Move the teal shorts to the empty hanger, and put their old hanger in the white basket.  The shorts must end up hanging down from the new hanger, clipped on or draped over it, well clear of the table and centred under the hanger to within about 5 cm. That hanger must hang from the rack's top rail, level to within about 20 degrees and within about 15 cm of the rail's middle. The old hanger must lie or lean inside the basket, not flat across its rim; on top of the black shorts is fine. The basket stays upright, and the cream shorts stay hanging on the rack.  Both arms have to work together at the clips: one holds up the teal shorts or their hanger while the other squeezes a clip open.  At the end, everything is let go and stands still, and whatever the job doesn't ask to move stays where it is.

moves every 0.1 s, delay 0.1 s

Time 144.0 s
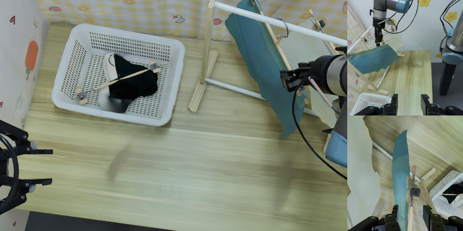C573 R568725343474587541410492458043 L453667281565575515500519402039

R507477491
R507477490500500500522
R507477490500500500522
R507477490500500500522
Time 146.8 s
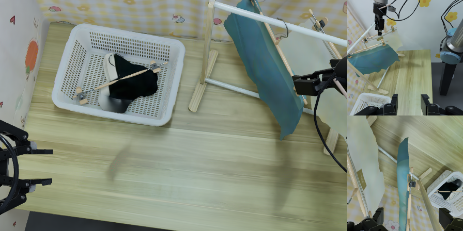C573 R572709336473587541410492458087 L453667281565575515500519402039

hold
hold
hold
hold
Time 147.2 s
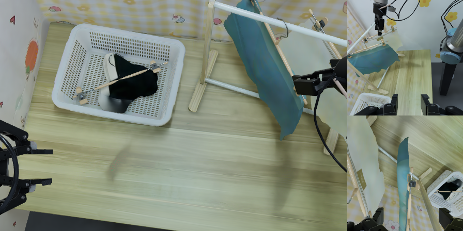C573 R572709336473587542410492458087 L453667281565575515500519402040

done
